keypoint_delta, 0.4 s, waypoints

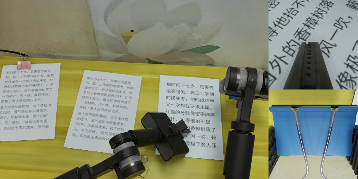R 332 873 542, 9 88 47, -98 0 19, 49. L 159 922 422, 69 63 36, 47 0 -88, 0. Camera 941, 0 85 53, 100 0 0

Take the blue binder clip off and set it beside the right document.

R535542476461500508543500492 L501500501498504498498504498
